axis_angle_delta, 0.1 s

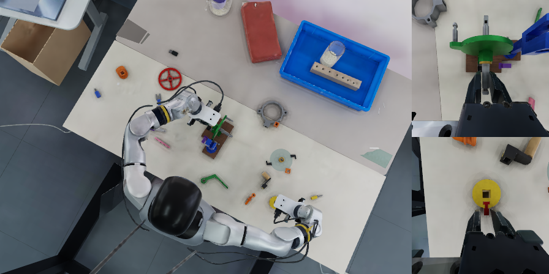R 160 -334 14, 1 39 -92, 100 -5 -1, 18. L 327 40 80, -5 -48 -88, -99 13 -2, 12. Camera 49 -72 1468, 16 7 -98, 40 -91 0

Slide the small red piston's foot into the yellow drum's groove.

right position: 0.2 -0.6 1.6; rotation: -0.34 -0.73 0.59 1.6; gripper: 1.7
left position: 0.0 0.0 0.0; rotation: 0.34 -0.56 0.76 0.1; gripper: 0.0
